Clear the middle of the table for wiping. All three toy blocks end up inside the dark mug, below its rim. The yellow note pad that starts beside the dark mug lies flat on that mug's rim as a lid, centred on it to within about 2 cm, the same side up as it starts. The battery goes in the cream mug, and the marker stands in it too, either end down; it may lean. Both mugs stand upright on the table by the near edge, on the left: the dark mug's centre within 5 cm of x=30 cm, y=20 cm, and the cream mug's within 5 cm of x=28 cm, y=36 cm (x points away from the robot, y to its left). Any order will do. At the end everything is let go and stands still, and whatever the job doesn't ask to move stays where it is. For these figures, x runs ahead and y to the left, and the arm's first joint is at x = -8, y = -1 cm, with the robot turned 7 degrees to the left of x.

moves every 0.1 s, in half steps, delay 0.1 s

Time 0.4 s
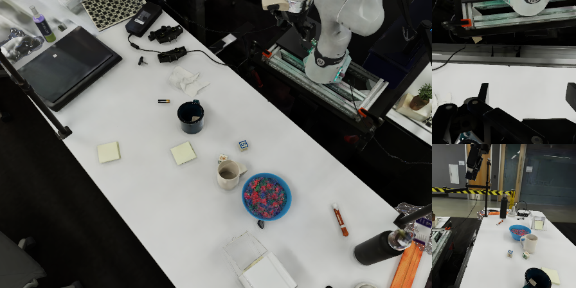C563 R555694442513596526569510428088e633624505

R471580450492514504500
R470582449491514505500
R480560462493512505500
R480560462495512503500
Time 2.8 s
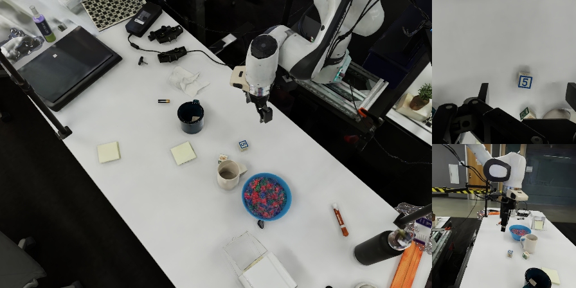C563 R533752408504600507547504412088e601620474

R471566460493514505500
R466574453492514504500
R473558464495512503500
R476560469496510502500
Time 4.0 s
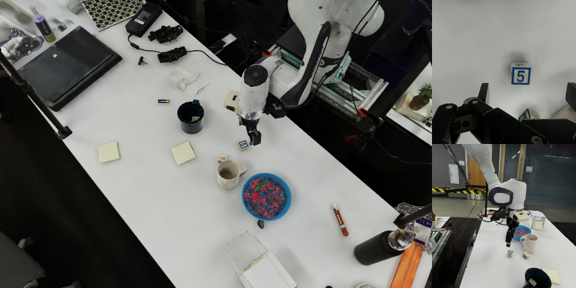C563 R527775400500600501539501408088e585627459

R494520492
R494520492
R495516493
R495510493
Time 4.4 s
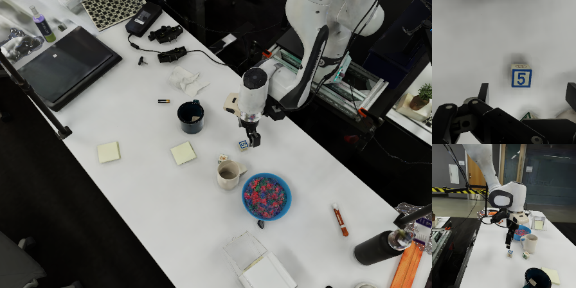C563 R527778399500600501539501408088e583628457

R494504495
R494500495
R494498495
R494498495
R494498495
R495500496
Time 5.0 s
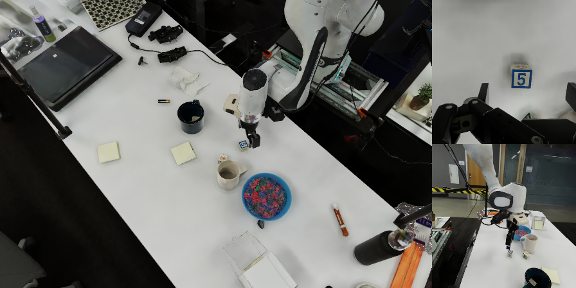C563 R526778399500600501538501407088e582629457

R497500497
hold
hold
hold
R503522497500502500474
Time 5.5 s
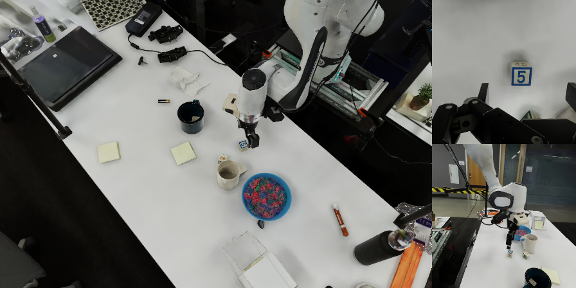C563 R526778399500600500537500407088e582629456

R504540498500504500474
R504552498500502500469
R504556501500502500480
R503542500500500500491
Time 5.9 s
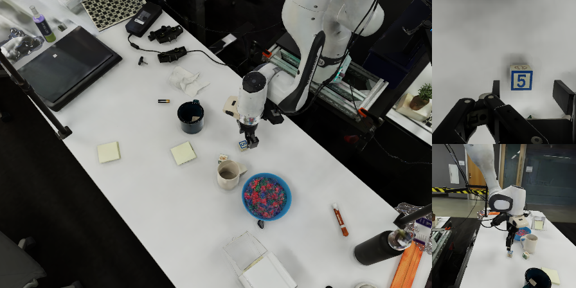C563 R526784399500600500536500407054e580631454

R500534500
R497526497
R497522497
R498516499
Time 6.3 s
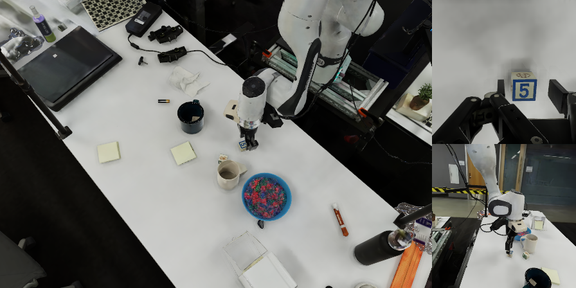C563 R527789399500600500535500406055e577634452

R498516499
R497518500
R497518500
R499520502
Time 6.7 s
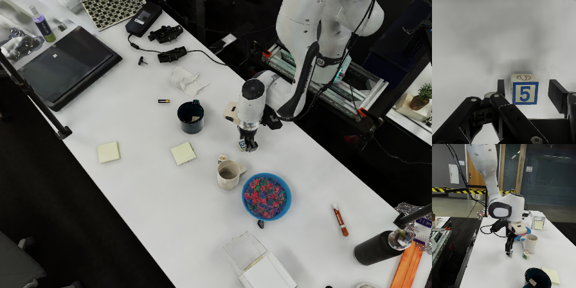C563 R527791398500600500535499406055e575635450

R499516502
R499510502
R497506500
hold
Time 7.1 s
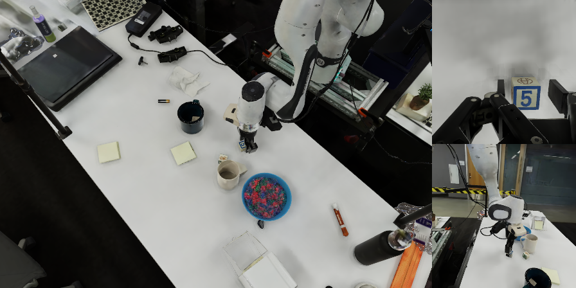C563 R527793398501600500535499406055e574636449

hold
hold
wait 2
R500500503502500501460
R500500503502500501460
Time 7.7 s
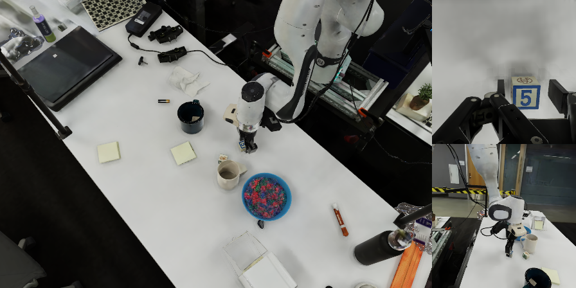C563 R526793398500600499535499406051e574637449

R500500503502500501460
R500500503502500501460
R500500503502498501470
R500500503502498501471
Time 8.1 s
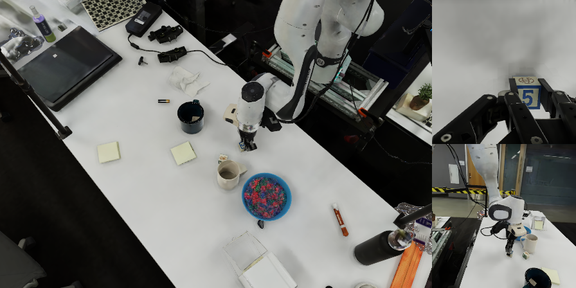C563 R526793398500600500535499406030e574637449

R500500503502498501471
R500500503502498501471
hold
hold
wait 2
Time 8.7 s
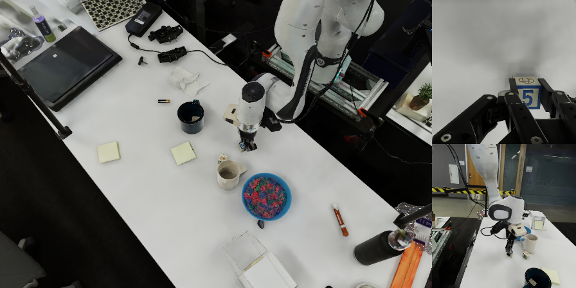C563 R526793398500600500536500407030e574637449

R500480503
R499458504500502500490
R480428512500508500490
R462402523501516498490
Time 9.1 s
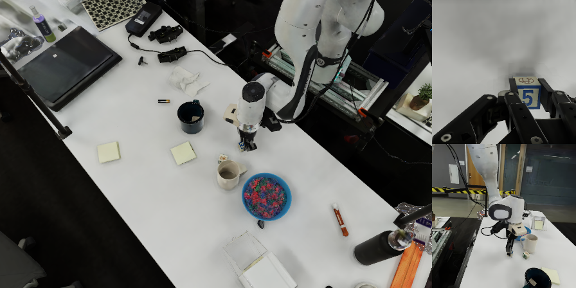C563 R525791398499600500535500406030e576635450

R437388538501522498490
R418384548500526497490
R416400550498524496490
R423418548500522494490
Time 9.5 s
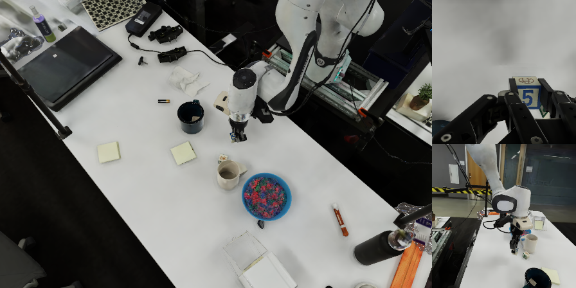C563 R513777404497600501524501403030e579631456

R433434540498520493490
R438444534498518493490
R437446531498516493490
R435446531498516493490
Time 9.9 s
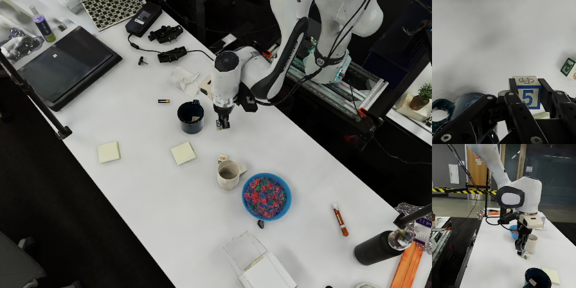C563 R501769410497600501513502401030e579629461

R432446532498516493490
R430446530497516495490
R430450530497516495490
R429456529495516493490
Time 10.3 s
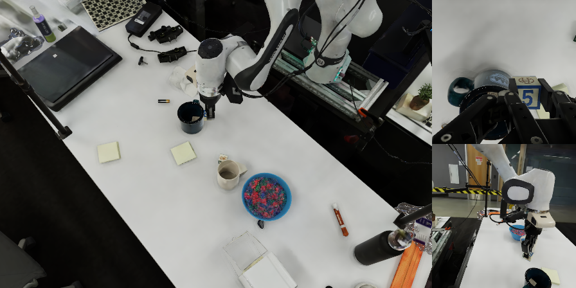C563 R489761416497600502504502400030e577629463

R427462528496516492490
R426468526496516492490
R446480515496510492490
R453498510495510493490
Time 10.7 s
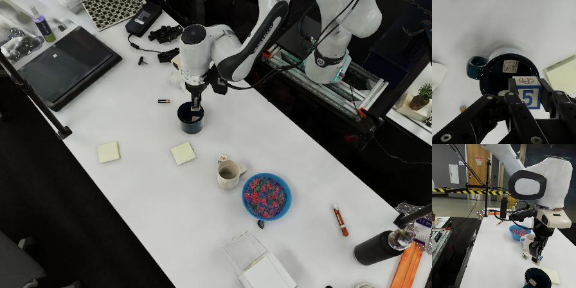C563 R478755423497600502496502400030e575630463

R462514505495510493490
R465520505495510493490
R469522506496508492490
R476514501497506495490
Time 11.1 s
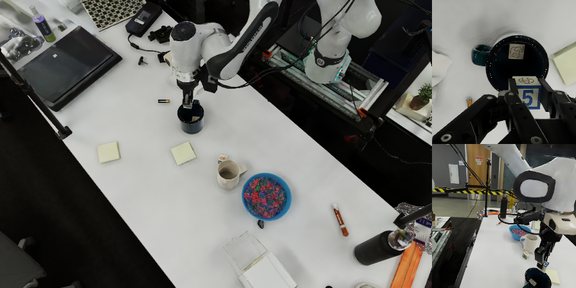C563 R472757425497600502491502400030e571633463

R485514496497504495490
R496514492495502493490
R502516488495502493490
R502518488494502495490
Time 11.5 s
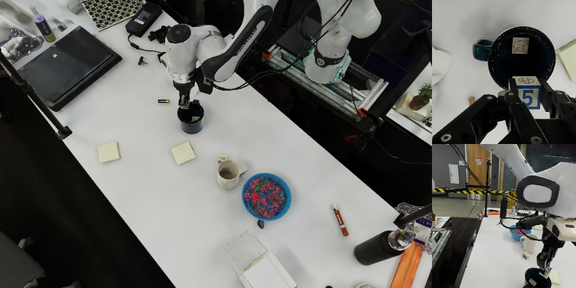C563 R470760426498600503490502401030e568635461

R502518488494502495490
R499518489495502496490
R499514489494500498490
R497508487494500498490
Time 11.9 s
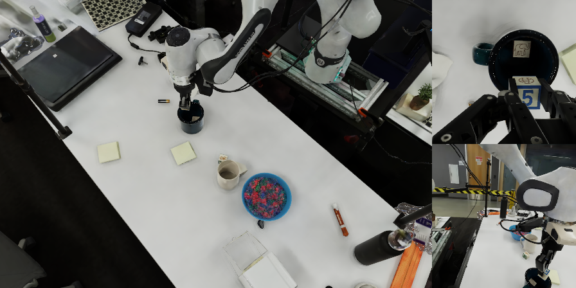C563 R471763426499600503490503401030e567635461

R497504487494500498490
R497500487494500498490
R497498487493500499490
R497498487494500498490
R499498489494500498490
R500500487494500498490
R500500487494500498490
R500500487494500498490
R500500487494500498490
R500500487494500498490
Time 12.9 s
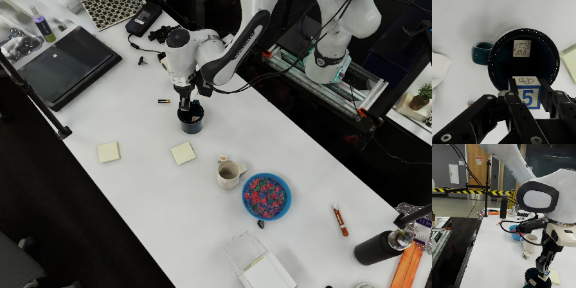C563 R470763426499600503489503401030e567636461

R501500490494500498490
R501500493
hold
hold
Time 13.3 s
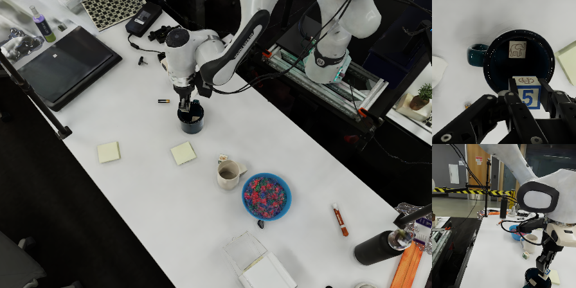C563 R471763425500600501488501401030e567636461

hold
hold
hold
hold
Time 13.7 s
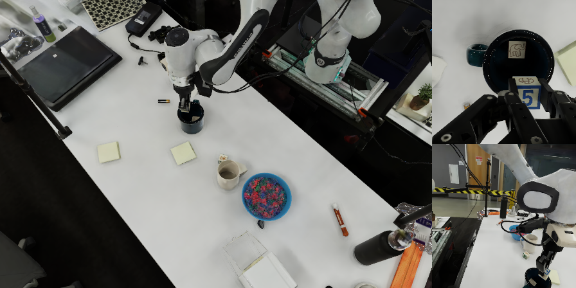C563 R471763425500600500489500401030e566636461

hold
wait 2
R500518503500504500490
R502538504500508500490
R500554506500510500490
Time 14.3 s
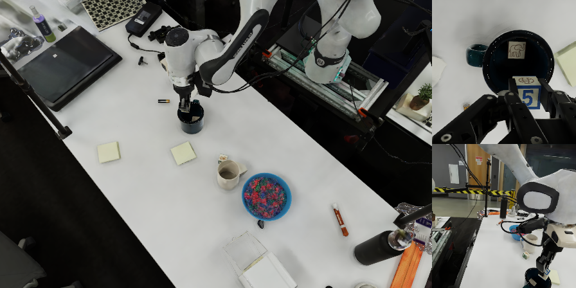C563 R471764425501600500489500401030e566637460

R500564506502510501490
R500562506502510501490
R500556503500508503490
R499536502500506503490
